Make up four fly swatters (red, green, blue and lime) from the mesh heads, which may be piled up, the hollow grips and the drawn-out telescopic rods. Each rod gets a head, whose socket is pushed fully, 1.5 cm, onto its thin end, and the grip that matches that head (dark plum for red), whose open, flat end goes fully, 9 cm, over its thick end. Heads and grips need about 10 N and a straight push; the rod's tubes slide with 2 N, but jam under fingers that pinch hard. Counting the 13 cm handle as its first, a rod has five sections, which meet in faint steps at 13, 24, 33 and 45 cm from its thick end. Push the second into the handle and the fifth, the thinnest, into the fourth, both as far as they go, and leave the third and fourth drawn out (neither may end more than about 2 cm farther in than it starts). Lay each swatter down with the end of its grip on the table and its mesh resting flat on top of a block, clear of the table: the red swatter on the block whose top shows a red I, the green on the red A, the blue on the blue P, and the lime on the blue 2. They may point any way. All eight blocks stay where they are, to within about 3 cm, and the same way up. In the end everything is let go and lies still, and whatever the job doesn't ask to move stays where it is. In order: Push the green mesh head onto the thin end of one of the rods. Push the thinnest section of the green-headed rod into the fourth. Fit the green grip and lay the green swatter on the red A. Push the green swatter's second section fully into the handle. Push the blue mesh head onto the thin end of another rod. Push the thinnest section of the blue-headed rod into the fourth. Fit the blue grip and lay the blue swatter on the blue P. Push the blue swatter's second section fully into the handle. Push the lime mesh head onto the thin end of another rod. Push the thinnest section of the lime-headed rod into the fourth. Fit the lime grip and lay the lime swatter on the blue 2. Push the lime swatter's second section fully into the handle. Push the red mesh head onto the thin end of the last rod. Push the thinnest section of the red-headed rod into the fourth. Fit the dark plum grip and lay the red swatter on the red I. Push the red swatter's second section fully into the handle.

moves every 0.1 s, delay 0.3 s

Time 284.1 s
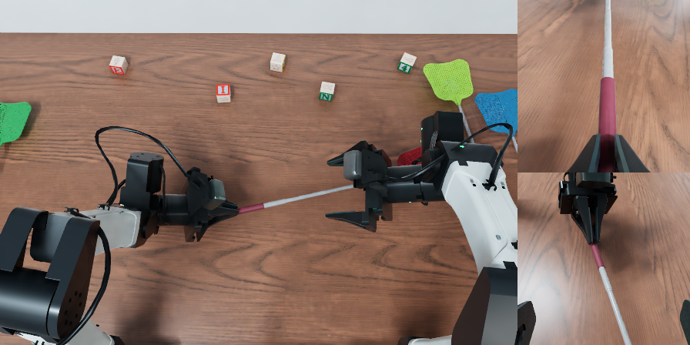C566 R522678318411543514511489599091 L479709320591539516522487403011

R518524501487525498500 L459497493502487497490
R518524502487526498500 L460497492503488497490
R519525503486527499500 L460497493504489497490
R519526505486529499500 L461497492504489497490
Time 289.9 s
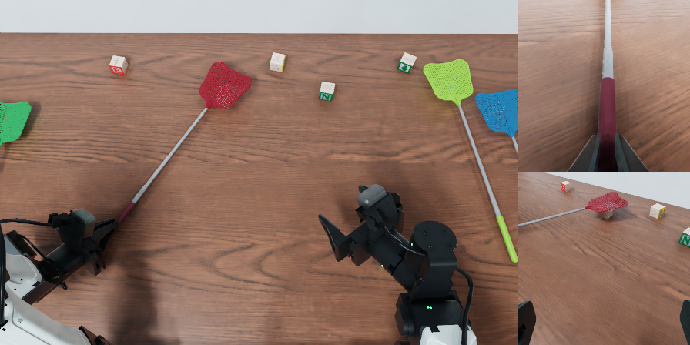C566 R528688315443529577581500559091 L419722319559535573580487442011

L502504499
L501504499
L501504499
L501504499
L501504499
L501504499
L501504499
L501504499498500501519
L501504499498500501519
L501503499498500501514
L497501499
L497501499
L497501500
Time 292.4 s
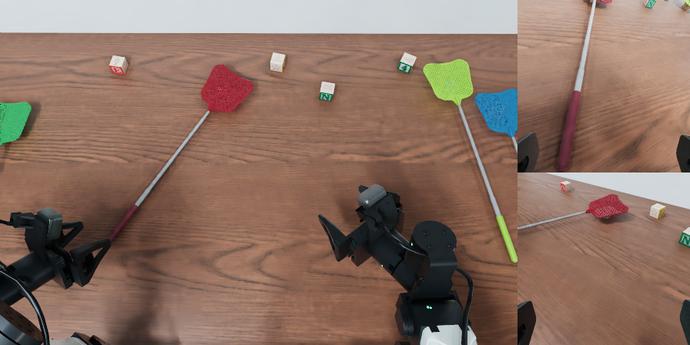C566 R528688315443529577581500559091 L415697306562540568579470446089

L489486508510499506500
L489487508509498504500
L492488506507498502500
L495490505506499502500
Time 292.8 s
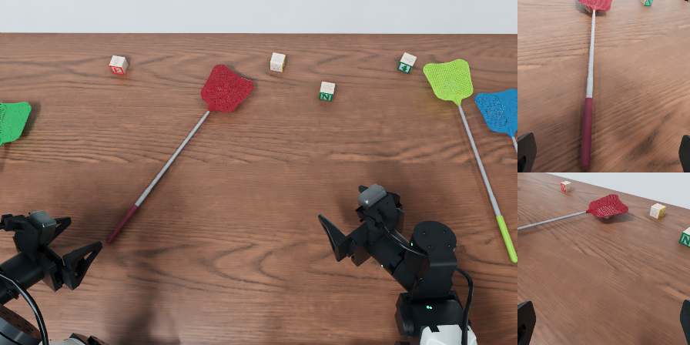C566 R528688315443529577581500559091 L414697307561540568578481441089

L497493504504499501500
L499496502
L499498501
hold
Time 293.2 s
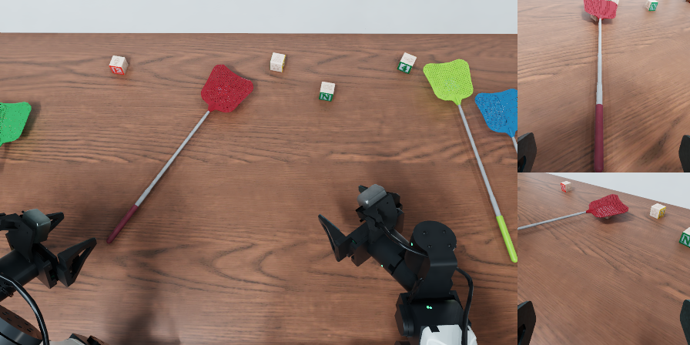C566 R528688315443529577581500559091 L412694308560537571579486441089

hold
hold
hold
hold
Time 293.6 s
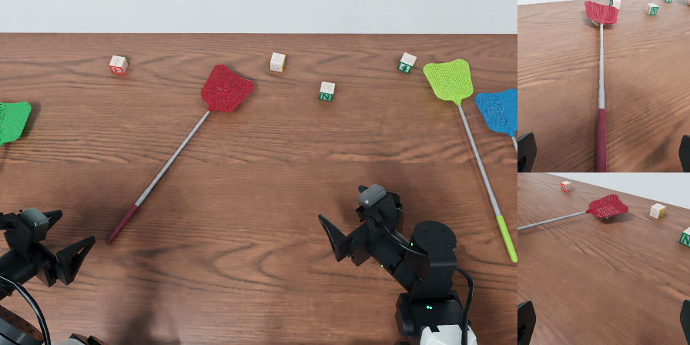C566 R528688315443529577581500559091 L412693309559536572580487441089

hold
hold
hold
hold
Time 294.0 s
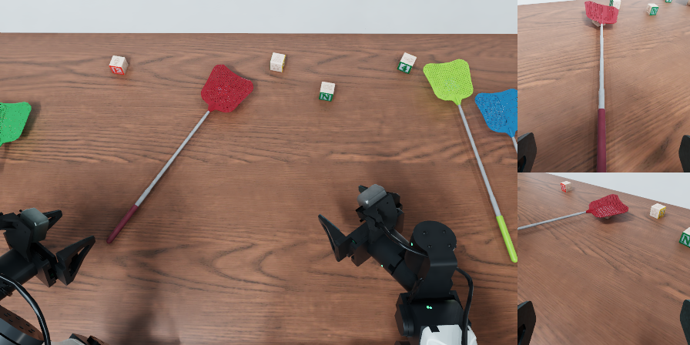C566 R528688315443529577581500559091 L412693309559536572580487441089

hold
hold
hold
hold
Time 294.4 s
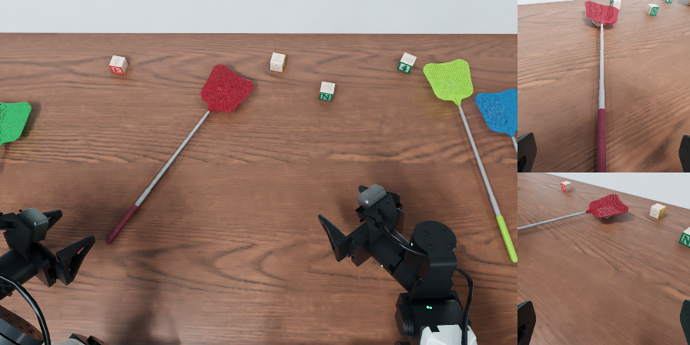C566 R528688315443529577581500559091 L412693309559536572580487441089

hold
hold
hold
hold
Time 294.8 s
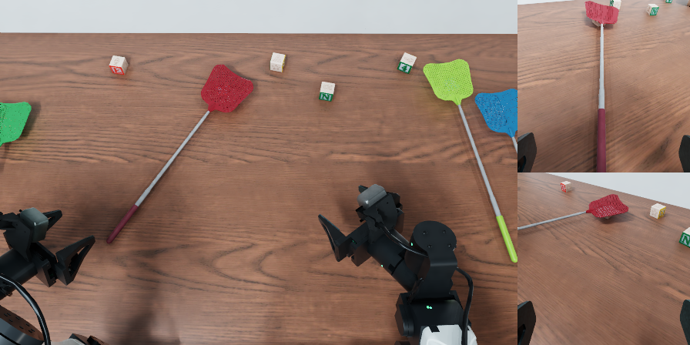C566 R528688315443529577581500559091 L412693309559536572580487441089

done
